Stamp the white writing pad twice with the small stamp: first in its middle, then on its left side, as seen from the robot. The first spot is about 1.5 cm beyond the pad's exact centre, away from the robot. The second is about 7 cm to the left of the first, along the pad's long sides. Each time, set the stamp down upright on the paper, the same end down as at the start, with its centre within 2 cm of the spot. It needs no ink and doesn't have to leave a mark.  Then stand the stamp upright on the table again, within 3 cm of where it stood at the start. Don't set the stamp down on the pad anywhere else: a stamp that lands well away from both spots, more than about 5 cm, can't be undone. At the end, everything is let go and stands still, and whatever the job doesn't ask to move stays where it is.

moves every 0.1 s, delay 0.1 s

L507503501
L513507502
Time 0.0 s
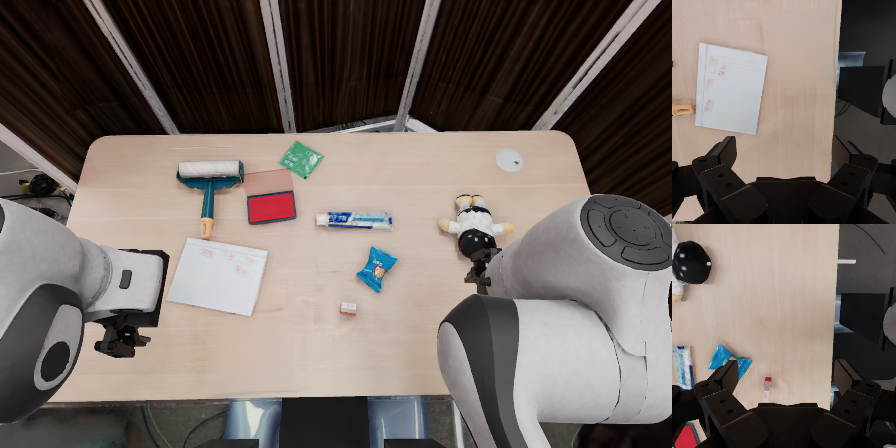C567 R554647276500600499499499400085e552561159 L426647276499600500501500400085e427562158

L532516505500502500500
L549525507
L569537509499502499493
L581546511498503499493
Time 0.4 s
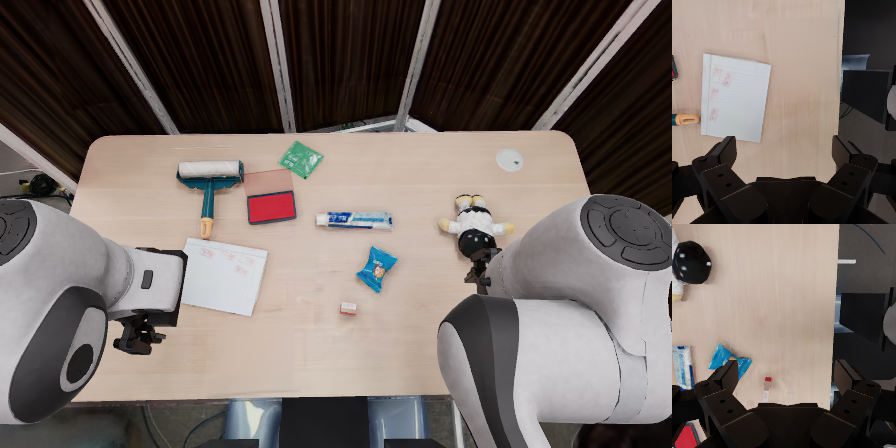C567 R554647276500600499499499400085e552561159 L434649278499600502499501400085e427561160

L587551512498503499490
L589553513497504499500
L589553514497504499493
L589551515497503499500
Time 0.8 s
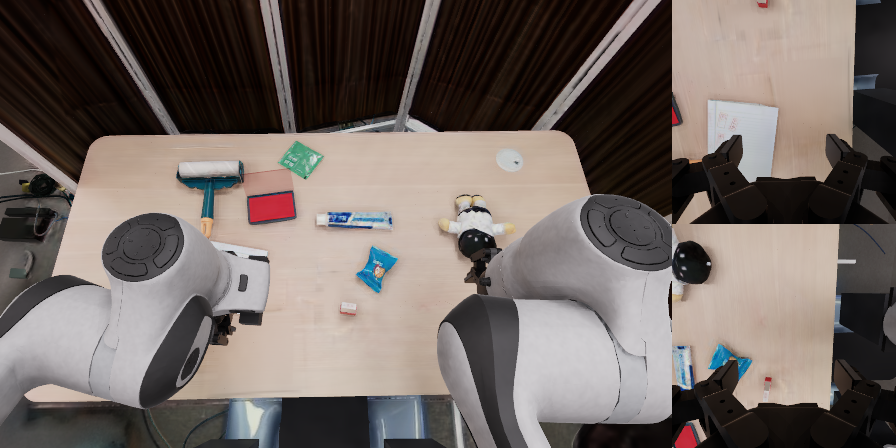C567 R554647276500600499499499400085e552561159 L458662281498600503494503400074e429557172

L589551517497503499493
L590553517496503498500
L584555517496503498494
L576557517497502499500
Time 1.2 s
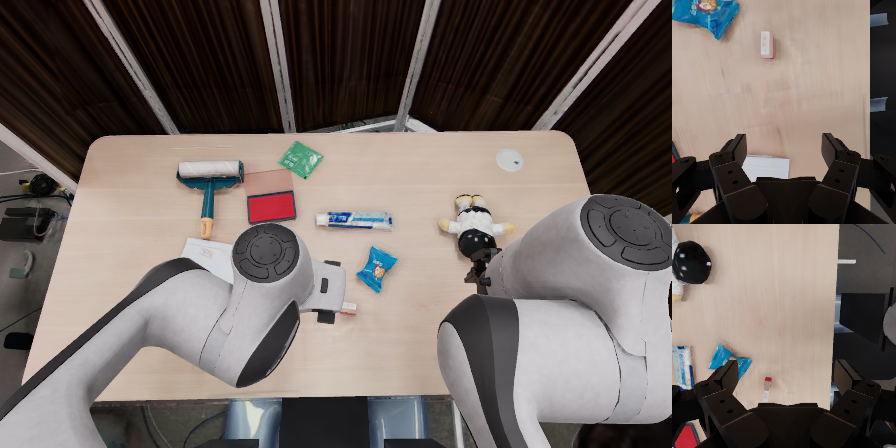C567 R554647276500600499499499400085e552561159 L484675284500600503489503401067e434555192

L561555516497502500500
L549552513
L534541510
L523531508
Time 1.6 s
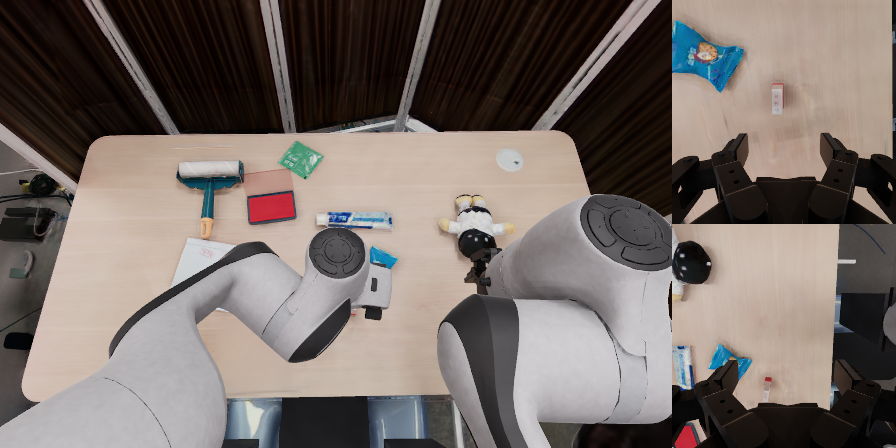C567 R554647276500600499499499400085e552561159 L501690288500600501486501401065e441557212

L514518506
L507509505
L504504503
L502502502
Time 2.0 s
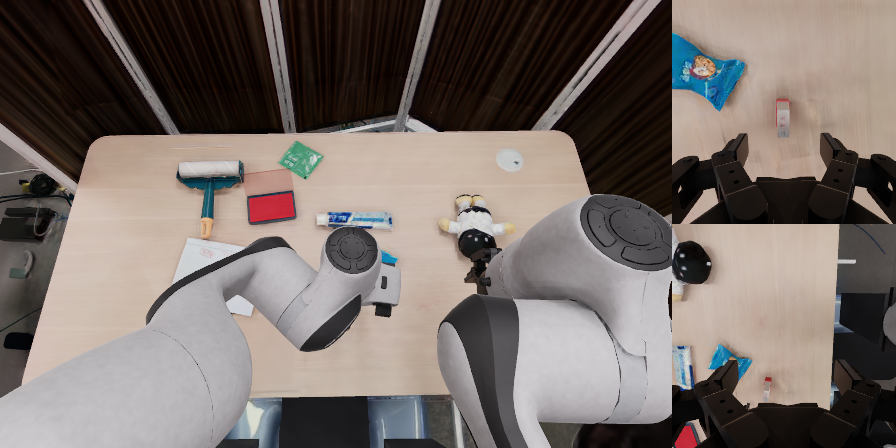C567 R554647276500600499499499400085e552561159 L505695289501600499486499401065e443560220

L502503502
L501503501
L502503501
L502503501
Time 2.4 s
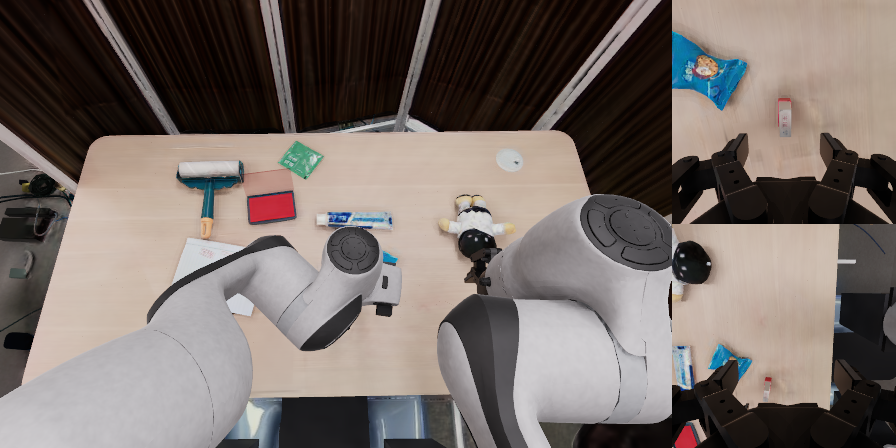C567 R554647276500600499499499400085e552561159 L505695289500600500487500401065e443560220

L502503501
L501503501
L500502501
hold
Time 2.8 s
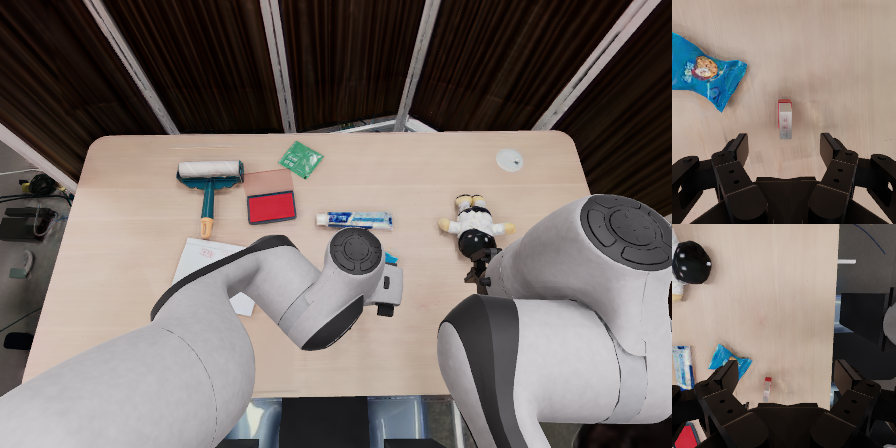C567 R554647276500600499499499400085e552561159 L506695289500600500487500401065e443561221

hold
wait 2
L499505500
L500512500
L501524499500501500500
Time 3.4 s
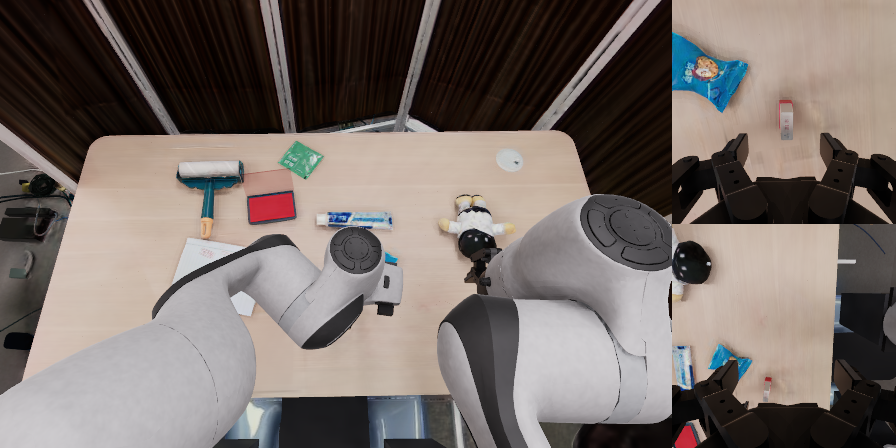C567 R554647276500600499499499400085e552561159 L506696290500600500487500401065e444561222

L502535498
L503539497
L503538497
L503529498
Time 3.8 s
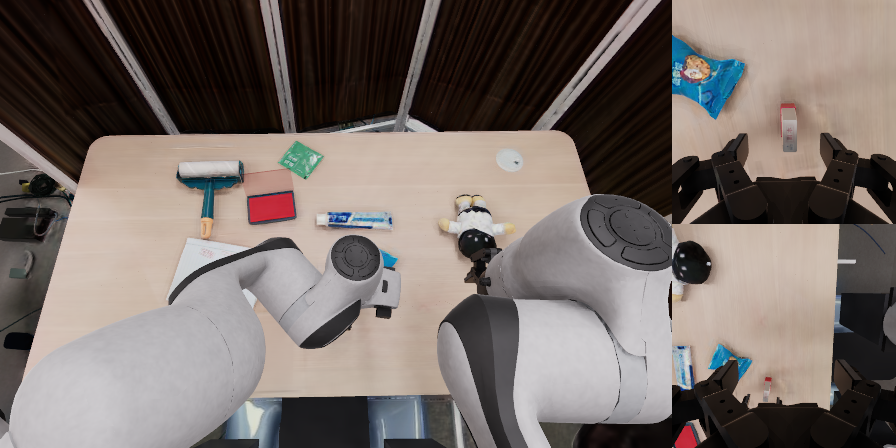C567 R554647276500600499499499400085e552561159 L506704290500600500486500401065e445564228

L503520499
L503509501
L502502502
L502498502501501500460
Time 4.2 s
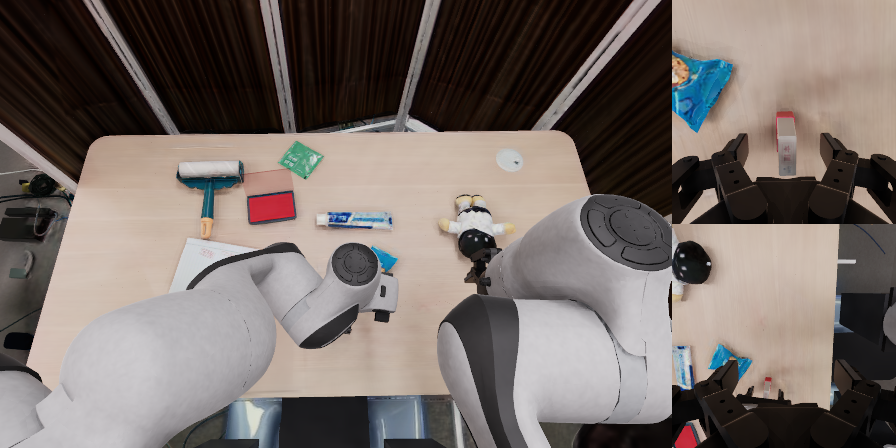C567 R554647276500600499499499400085e552561159 L507711289500600499486499401065e447567233

L501497501501501500460
L500498500501500500460
L500498500500500500460
L500498500500500500466
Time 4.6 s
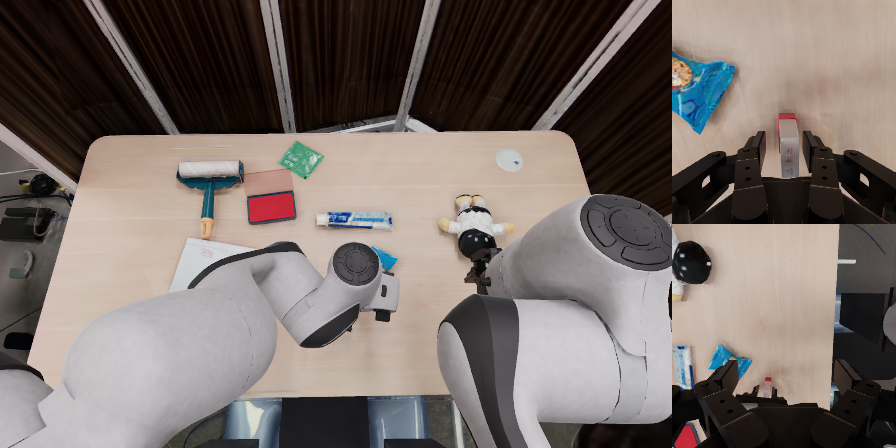C567 R554647276500600499499499400085e552561159 L507711289500600500485500401028e447567233

L499498500500500500478
L499499499500500500485
L499499499500500500485
L499499499500500500485
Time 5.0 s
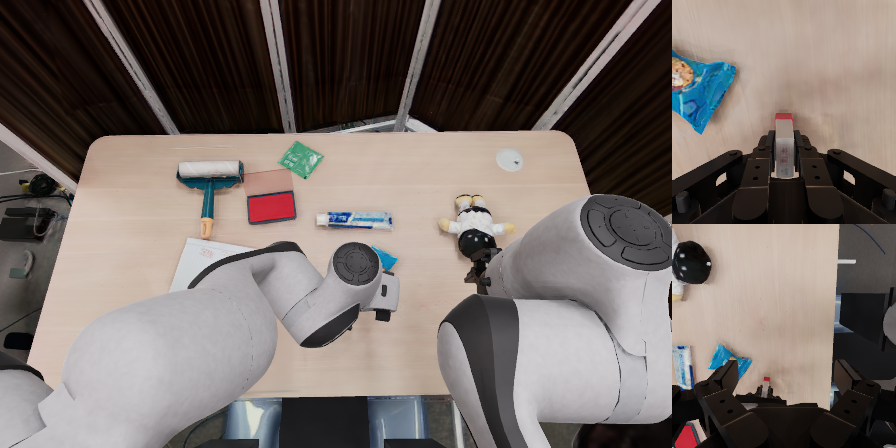C567 R554647276500600499499499400085e552561159 L507711290500600500485500401015e447567233

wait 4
L499491499
L499484499
L497464499
L494447498
L476443503
L457446508
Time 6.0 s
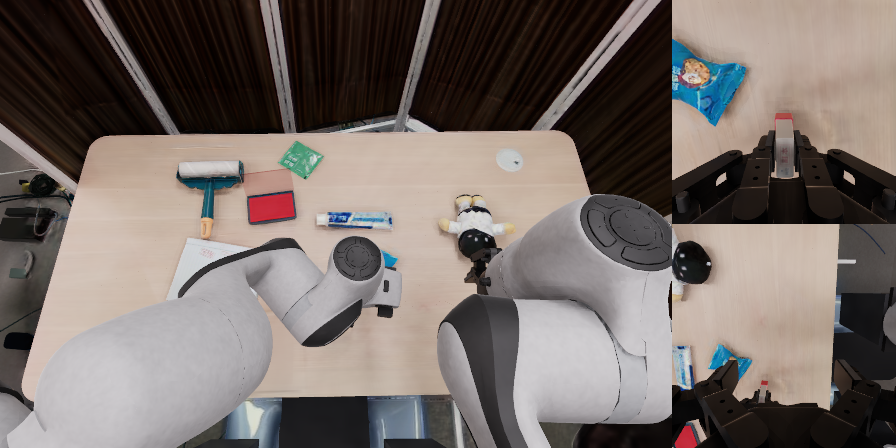C567 R554647276500600499499499400085e552561159 L507703291500600501486501401015e446564228

L433465514
L416483517
L408497518
L408502518
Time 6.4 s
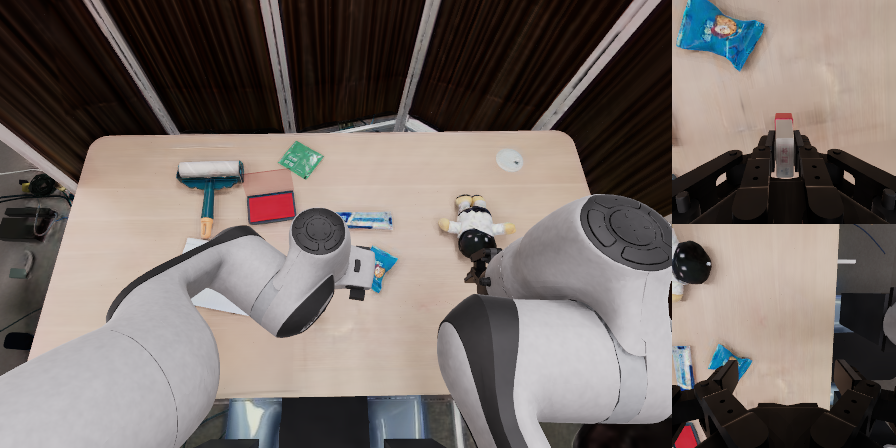C567 R554647276500600499499499400085e552561159 L490691297500600502486502401015e439559218

L412503519
L416501520
L418500521
L418499521
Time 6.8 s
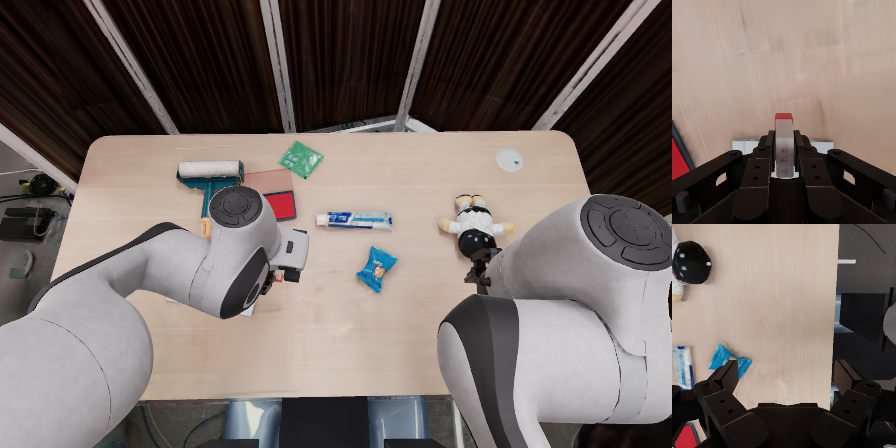C567 R554647276500600499499499400085e552561159 L462692305498600500486500401015e434558217

L422506521
L427514521
L444524518
L459535516
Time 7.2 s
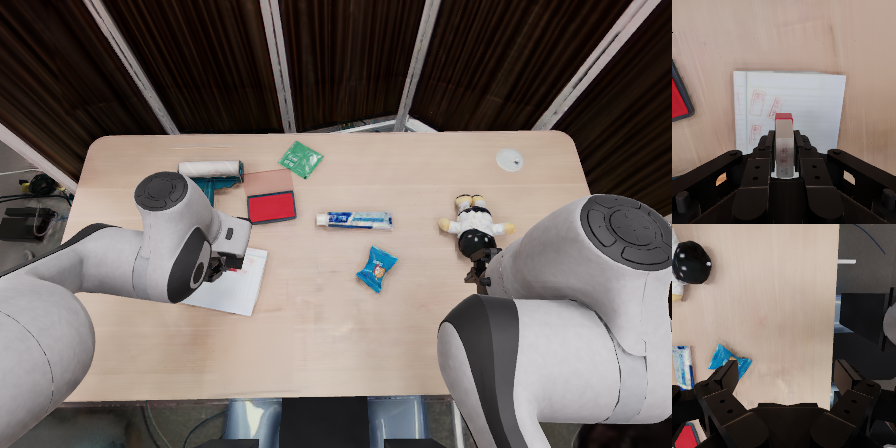C567 R554647276500600499499499400085e552561159 L437693310498600501487500401015e429558218

L476536514
L487533513499502498490
L494523511
L497514509
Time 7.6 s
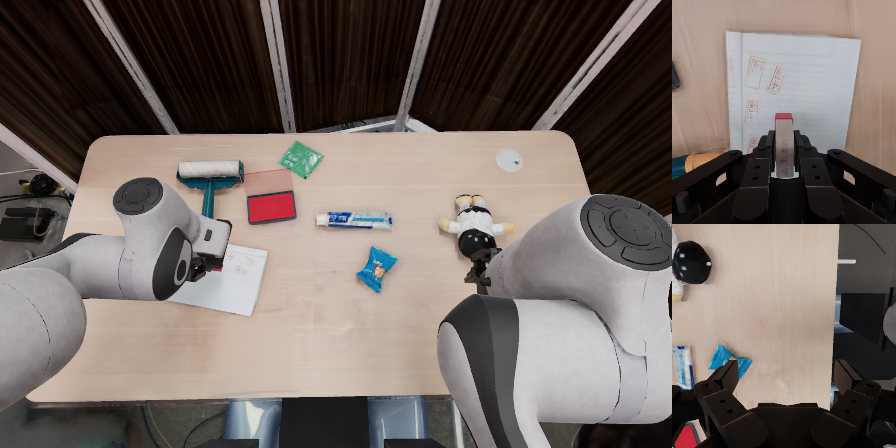C567 R554647276500600499499499400085e552561159 L428701312499600500487500401015e426560225

L498507508
L497504507
L497503506
L498504504
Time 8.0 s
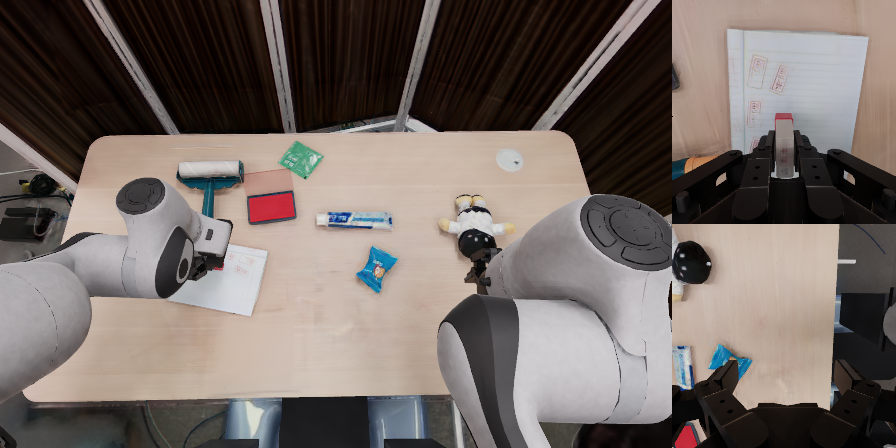C567 R554647276500600499499499400085e552561159 L428702313500600501486500401015e426561227

L499505503
L501504501
L503502501
L503500500
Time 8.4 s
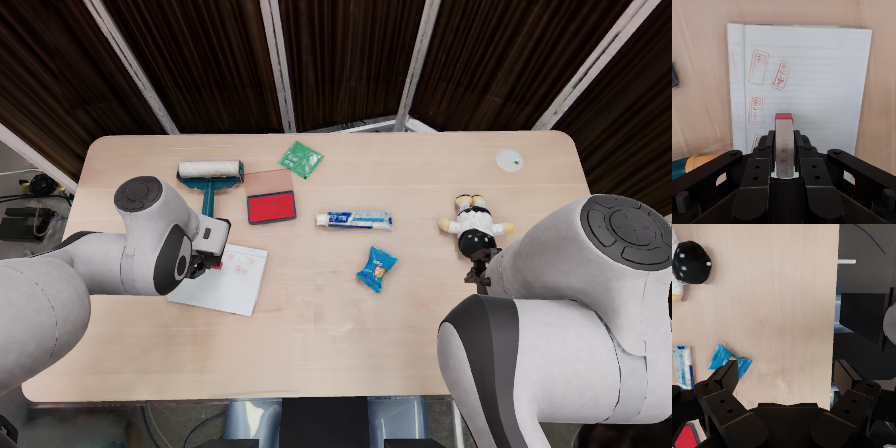C567 R554647276500600499499499400085e552561159 L427703314500600500485500401015e425562229

L502499500
hold
hold
hold
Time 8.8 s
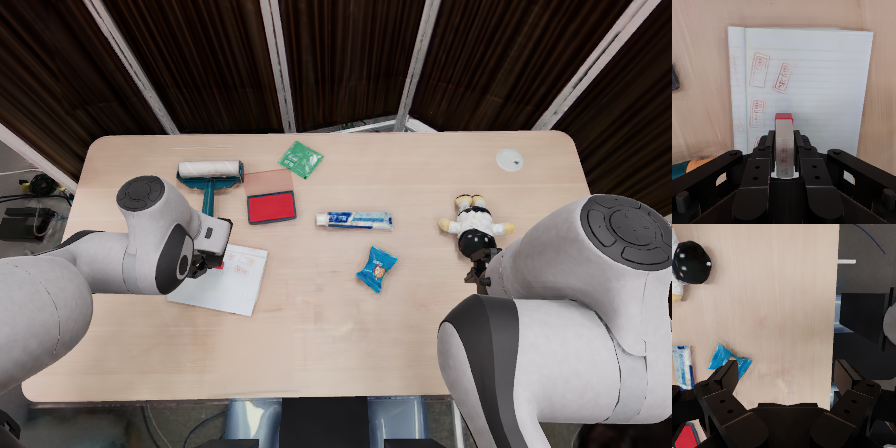C567 R554647276500600499499499400085e552561159 L427704314500600500485500401015e425562229

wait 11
L501503499
L503508500
L503512500
L504516500
L504517499
L503517499
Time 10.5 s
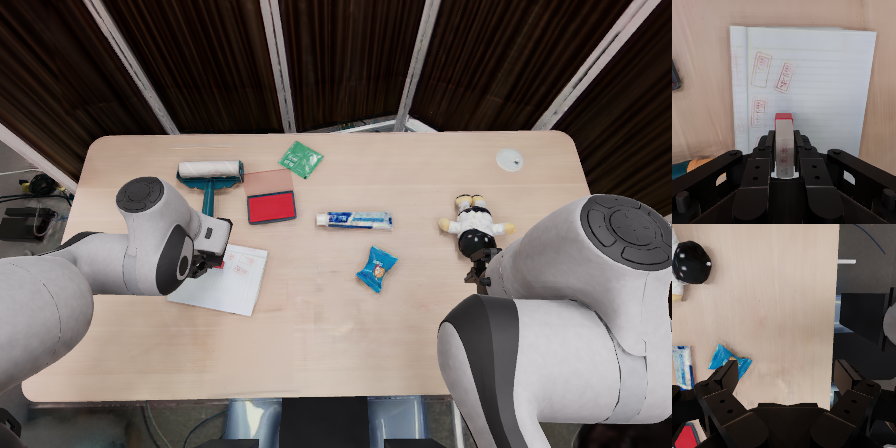C567 R554647276500600499499499400085e552561159 L427705315501600501485501401015e425563230

L503516500
L503515500
L502514500
L502514500
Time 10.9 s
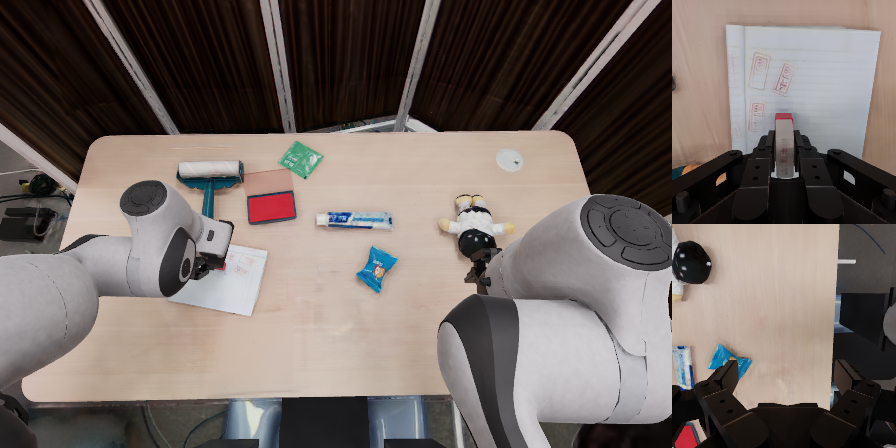C567 R554647276500600499499499400085e552561159 L428707314501600501485501401015e425564231

L502514500
L502514500
L502514501
L502514501
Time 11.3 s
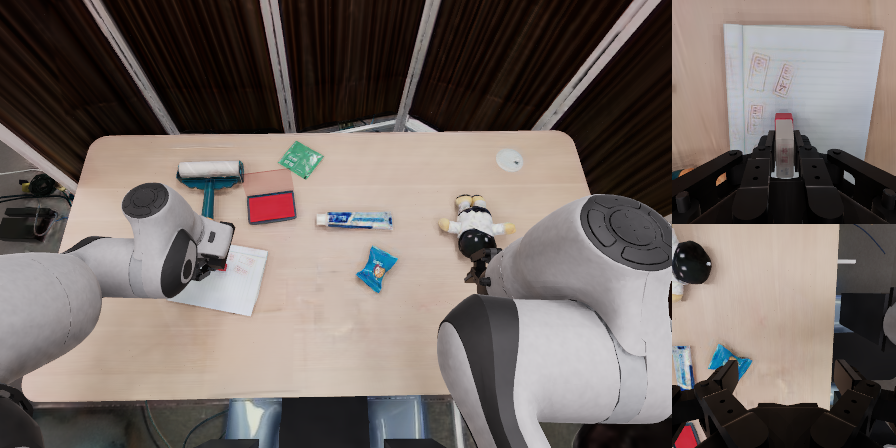C567 R554647276500600499499499400085e552561159 L428709314501600501485501401015e425564233

L501512501
L501510501
L501509501
L501509501
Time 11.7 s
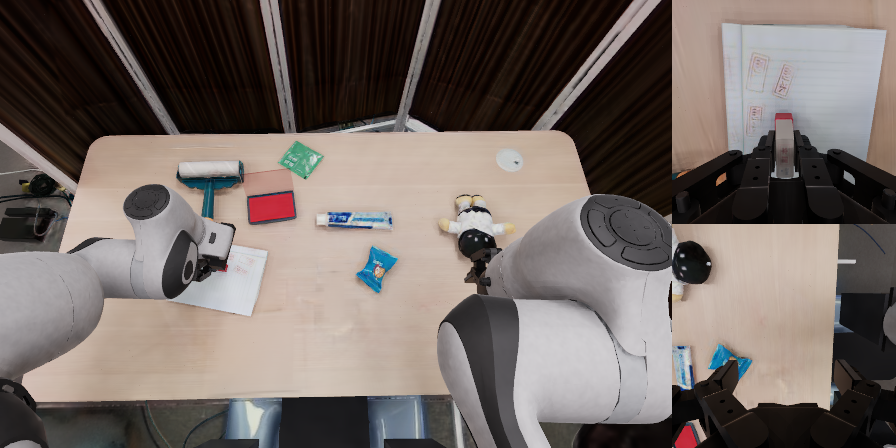C567 R554647276500600499499499400085e552561159 L428710314501600501485501401015e425564233

L501509501
L501509501
L501509501
L501509501
L501502501
L501495501
L499478501
L498460502
L481456504
L465456506
L452475506
L445495505
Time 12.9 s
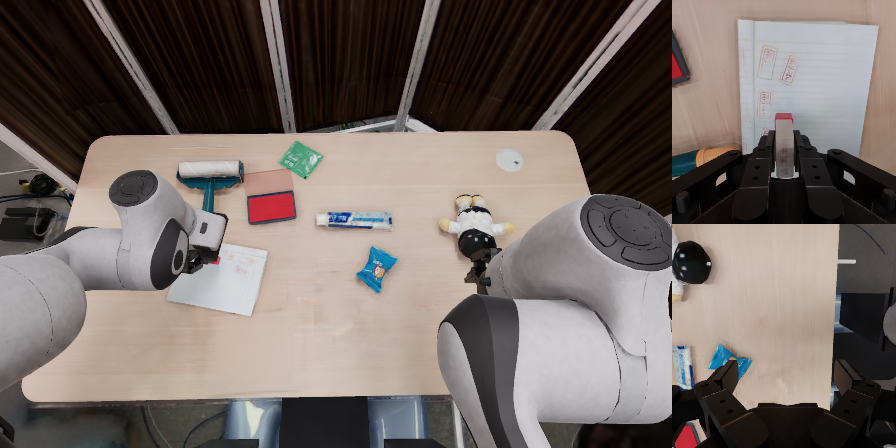C567 R554647276500600499499499400085e552561159 L424700317500600502486501401015e425562228

L458516503
L475530502
L492532504
L500529505
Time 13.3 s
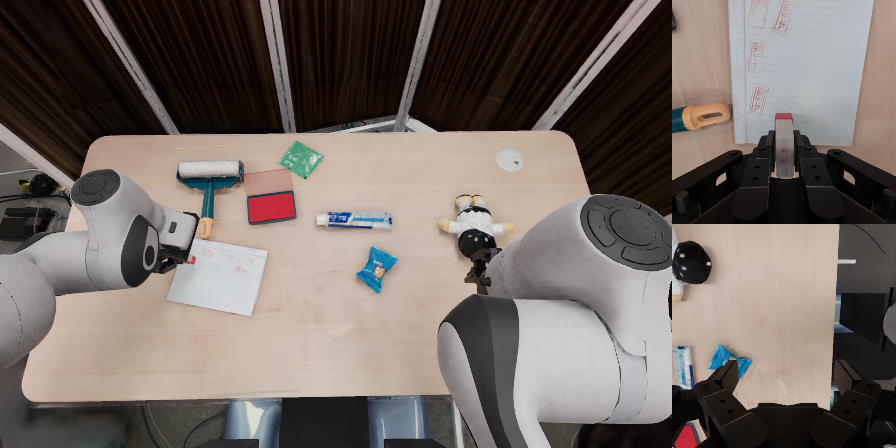C567 R554647276500600499499499400085e552561159 L411702316499600501486501401015e421563229

L501520506
L500512507
L500506507
L499504506
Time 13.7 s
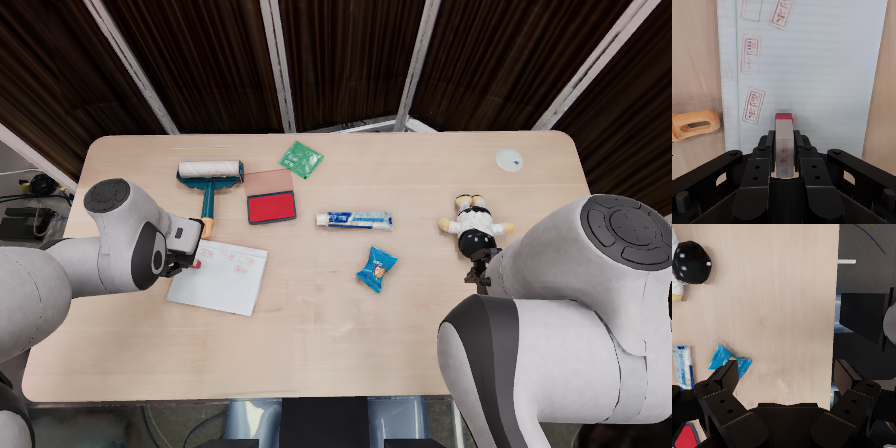C567 R554647276500600499499499400085e552561159 L411709316500600500487500401015e420566234

L499504505
L500506505
L500508505
L500509505
L500509505
L500509505
L500509505
L500509505
L500509505
L500509505
L500509505
L500509505
L500501505
L500494505
L502474504
L505454502
L525448494
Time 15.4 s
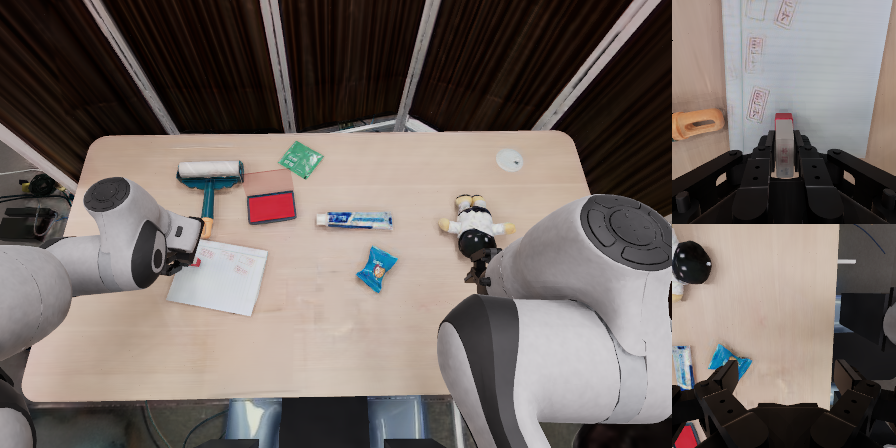C567 R554647276500600499499499400085e552561159 L411708318500600501486501401015e421565234

L544447486
L567461476
L582477466
L589489460
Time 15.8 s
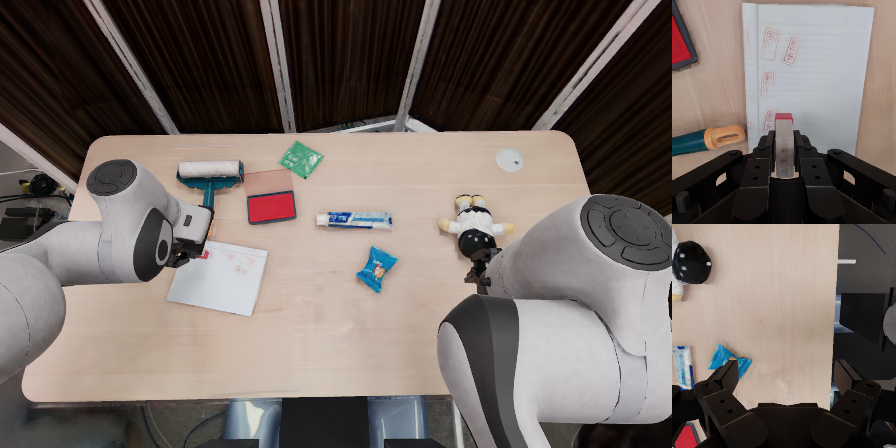C567 R554647276500600499499499400085e552561159 L423696317500600501484501401015e425561225

L589495459
L586496461
L583495464
L581494466
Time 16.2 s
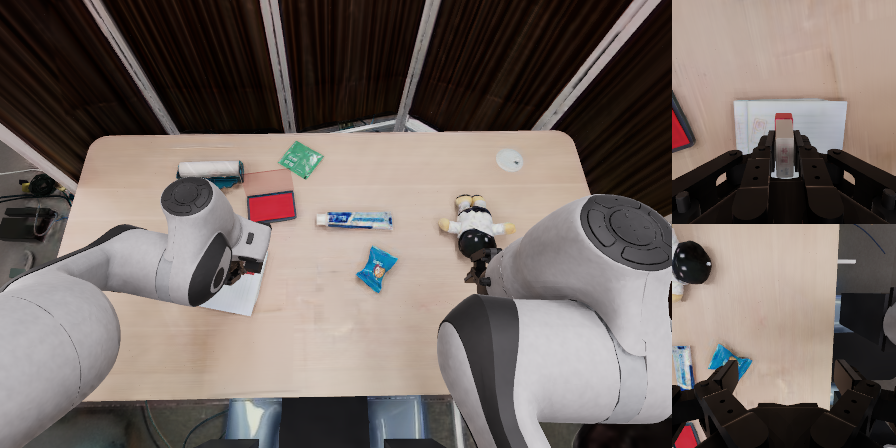C567 R554647276500600499499499400085e552561159 L452695308500600500484500401015e431559220

L581494468
L580494468
L581494469
L580496472
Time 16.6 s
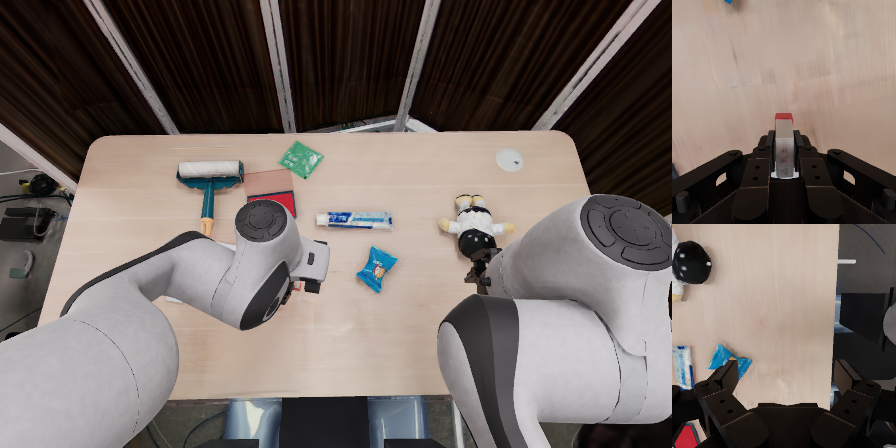C567 R554647276500600499499499400085e552561159 L478695298501600500484500401015e437558218

L581498476
L566516483
L552534490
L529545498
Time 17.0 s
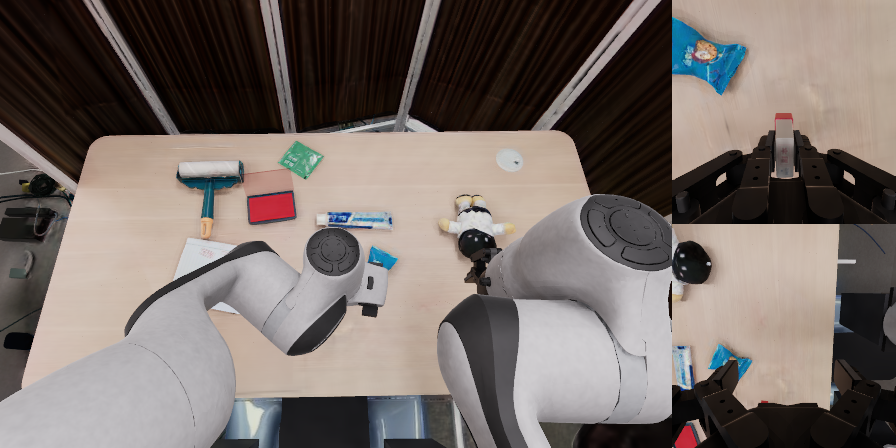C567 R554647276500600499499499400085e552561159 L502695289501600501485502401015e442560219

L514549504
L504540508
L500528510
L500516509
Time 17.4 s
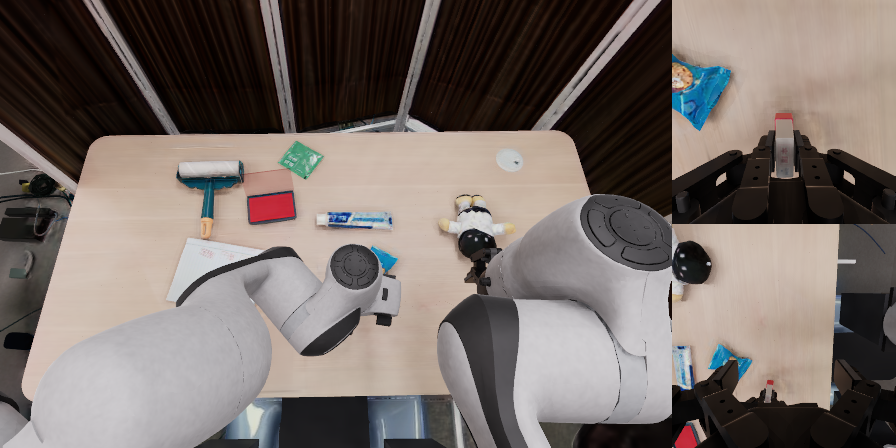C567 R554647276500600499499499400085e552561159 L507708287501600499485499401015e446565229

L501507508
L501504507
L501503506
L501505506
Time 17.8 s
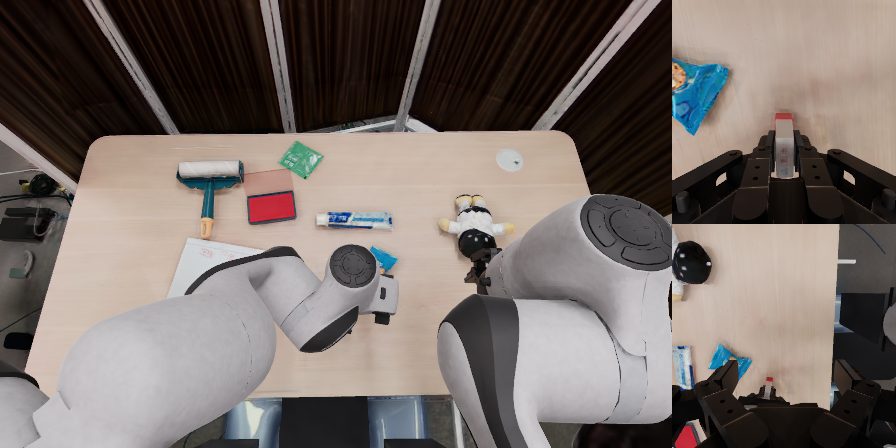C567 R554647276500600499499499400085e552561159 L507711288502600499485499401015e447567232

L500506506
L500506506
L500505506
L500505506
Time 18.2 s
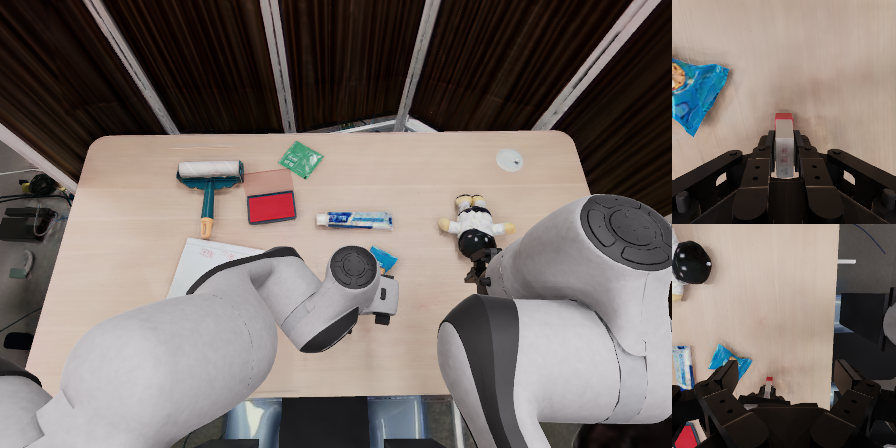C567 R554647276500600499499499400085e552561159 L507711288501600499485499401015e448567232

L500505506
L500505506
L500505505
L500505504
L500505502
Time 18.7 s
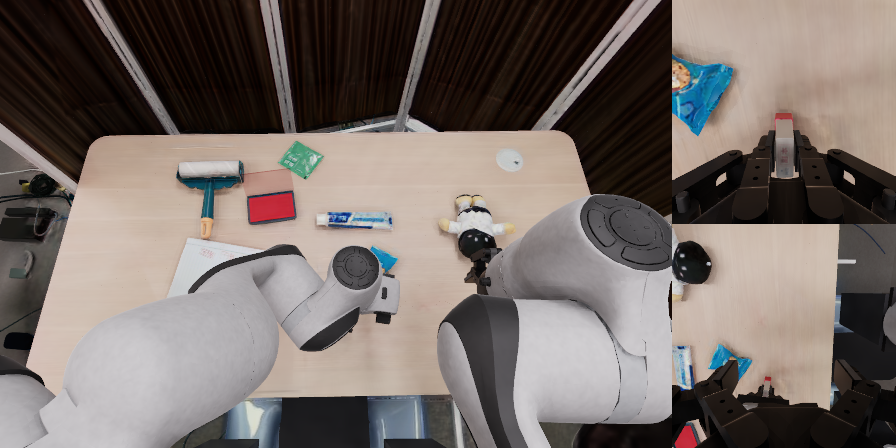C567 R554647277500600499499499400085e552561159 L507711289501600501485501401015e448567232

L499505501
L499504500
L499504500
L499503500499500501540
L499502500499500501540
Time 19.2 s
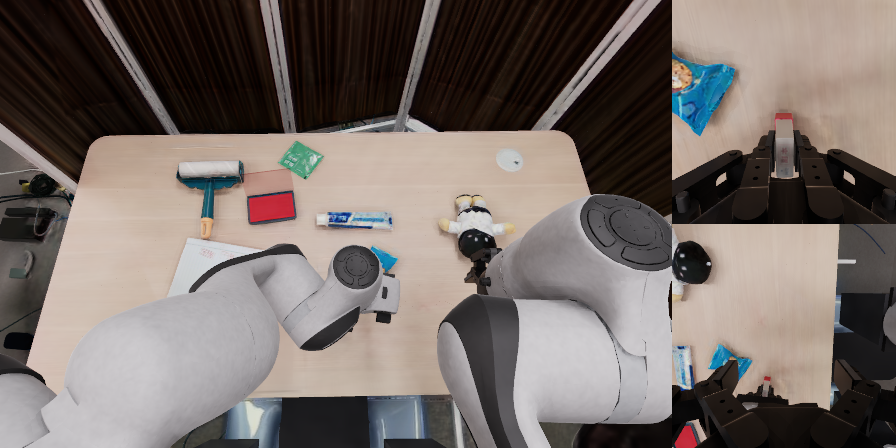C567 R554647277500600499499499400085e552561159 L507711289501600501485501401015e448567232

L499501500499500501540
L500499500499500501538
L500488501500500500531
L500478501500500500519
